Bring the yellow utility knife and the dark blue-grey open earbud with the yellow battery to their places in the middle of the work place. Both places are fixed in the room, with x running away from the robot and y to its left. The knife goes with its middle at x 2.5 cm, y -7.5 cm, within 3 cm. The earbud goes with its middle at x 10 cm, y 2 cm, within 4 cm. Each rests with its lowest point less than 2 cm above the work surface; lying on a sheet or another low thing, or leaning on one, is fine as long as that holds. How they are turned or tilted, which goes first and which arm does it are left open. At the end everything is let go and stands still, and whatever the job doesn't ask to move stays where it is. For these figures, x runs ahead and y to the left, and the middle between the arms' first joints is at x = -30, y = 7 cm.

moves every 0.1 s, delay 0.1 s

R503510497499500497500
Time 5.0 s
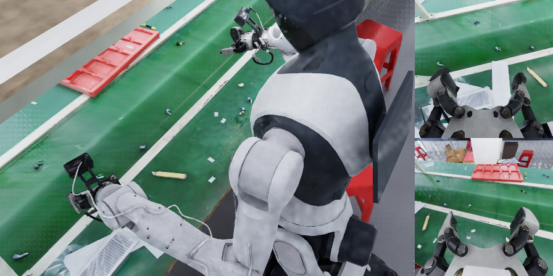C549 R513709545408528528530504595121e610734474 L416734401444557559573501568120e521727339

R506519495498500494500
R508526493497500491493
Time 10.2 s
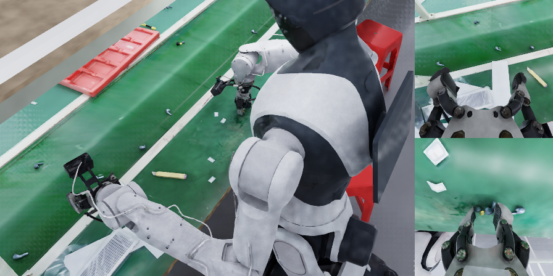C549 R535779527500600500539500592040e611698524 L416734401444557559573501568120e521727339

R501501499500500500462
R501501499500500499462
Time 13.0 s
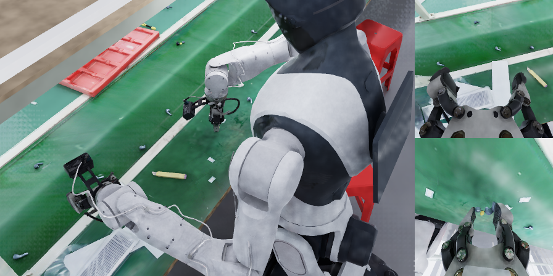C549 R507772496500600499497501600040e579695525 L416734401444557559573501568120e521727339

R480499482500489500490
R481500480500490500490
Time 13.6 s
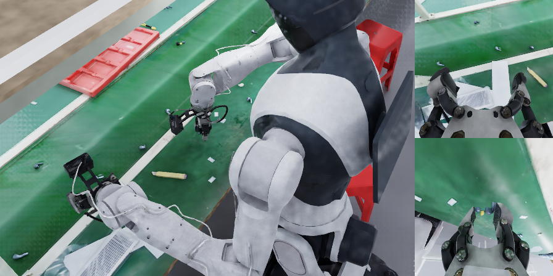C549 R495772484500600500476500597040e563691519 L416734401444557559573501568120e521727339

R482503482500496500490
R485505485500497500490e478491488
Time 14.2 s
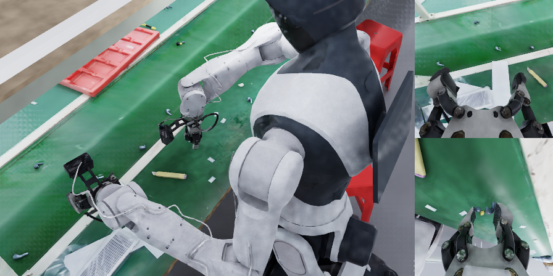C549 R487774476499600500471500596040e553688513 L416734401444557559573501568120e521727339

R498509497e492496495
R499506498e492493497
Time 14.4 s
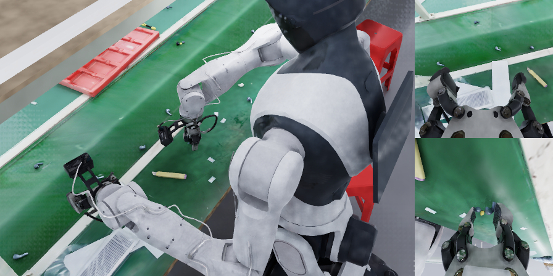C549 R487776475499600499471501596040e552688513 L416734401444557559573501568120e521727339

R499504502
R499506502
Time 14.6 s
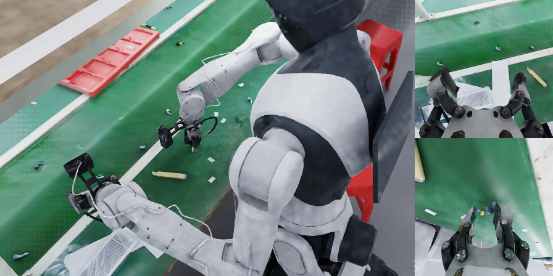C549 R487777475499600499471501596040e551687512 L416734401444557559573501568120e521727339

R500508501
R500506499
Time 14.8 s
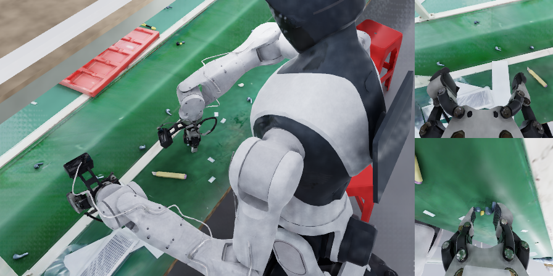C549 R486778476499600500471500596040e551687512 L416734401444557559573501568120e521727339

R500503499e497498498
hold
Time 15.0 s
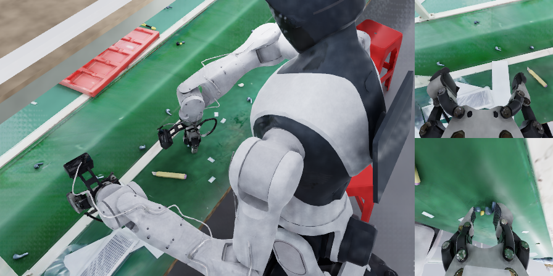C549 R487779475499600499471500596040e551688512 L416734401444557559573501568120e521727339

hold
hold
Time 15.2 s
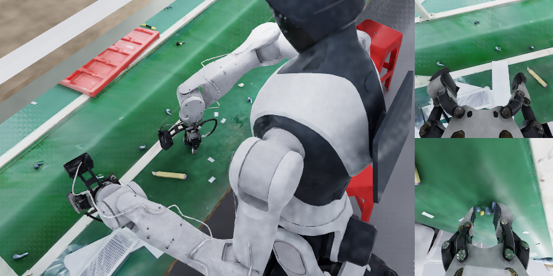C549 R487779475500600499471500596040e550687512 L416734401444557559573501568120e521727339

hold
hold
R500500501501500500532
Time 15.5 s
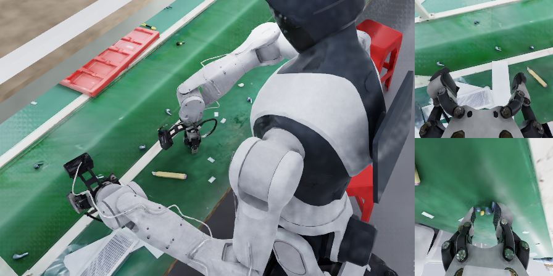C549 R487779475499600500471500596040e550687512 L416734401444557559573501568120e521727339

R500500501501500500532
R500499500500500500527
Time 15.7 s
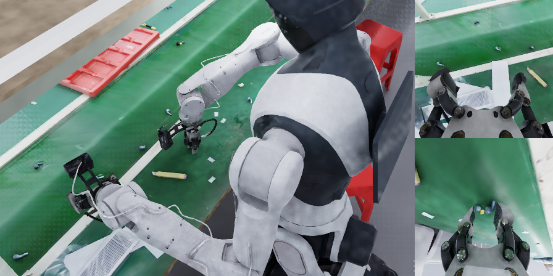C549 R487779475499600500471500596052e550687512 L416734401444557559573501568120e521727339

R500498500500500499509
R500488499
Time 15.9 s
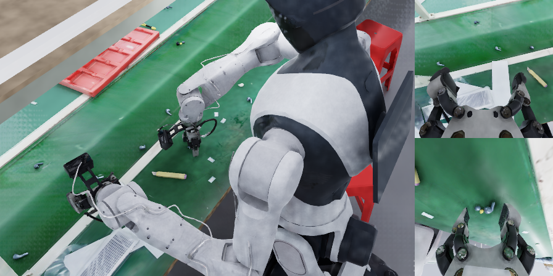C549 R487779475500600500471500596069e550687512 L416734401444557559573501568120e521727339

R498478498e497483504
R492478489e491483498
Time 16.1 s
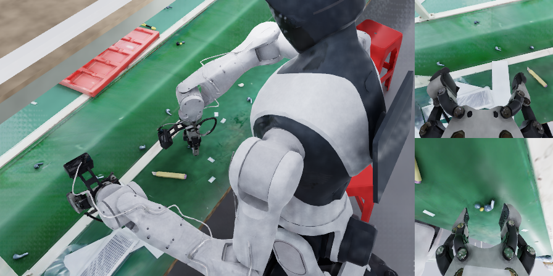C549 R487776475501600500471500596070e549685512 L416734401444557559573501568120e521727339

R487484484501501501500
R486493477500504500500
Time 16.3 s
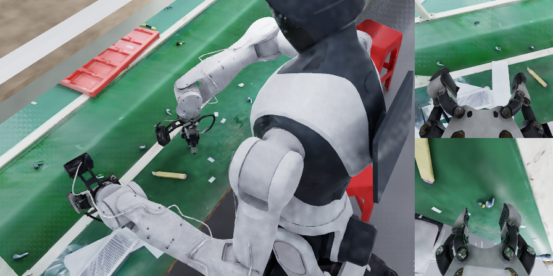C549 R485772473500600500471500596070e548682511 L416734401444557559573501568120e521727339

R485498477500507500500
R486501476500509500492
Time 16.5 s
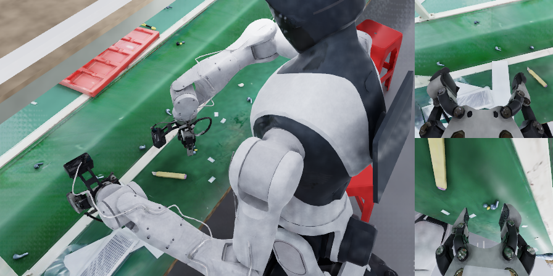C549 R481770468500600500475499597070e544682508 L416734401444557559573501568120e521727339

R487503475499511500492
R487503475499512500490
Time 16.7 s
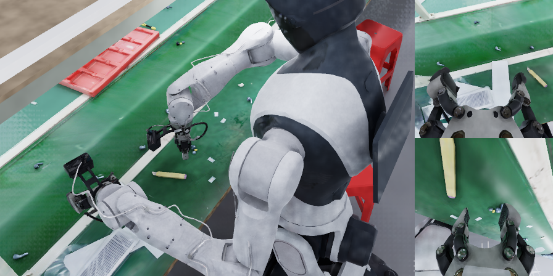C549 R478770464499600501482499598066e542683504 L416734401444557559573501568120e521727339

R486503475500512499494e484500476
R486502475500511499491e484499474
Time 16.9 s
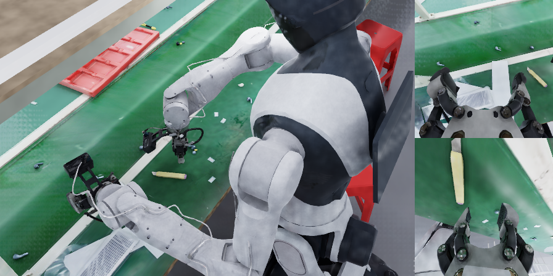C549 R476771459500600500491500600060e539684499 L416734401444557559573501568120e521727339

R486501480501510500493
R491501486500507501500
